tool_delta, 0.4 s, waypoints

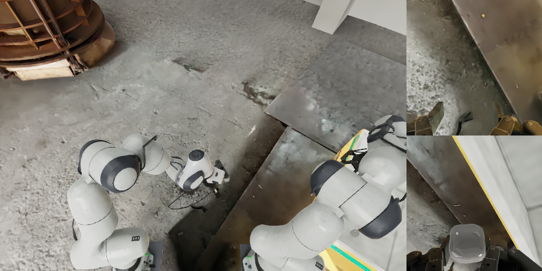R 665 938 451, -47 88 -1, 39 21 -90, 46. L 93 1164 437, 31 95 -11, 38 -22 -90, 70. Camera 1353, 2 82 57, 100 -2 0

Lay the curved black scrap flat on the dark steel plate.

R584638434482514493460 L380476586523469527501
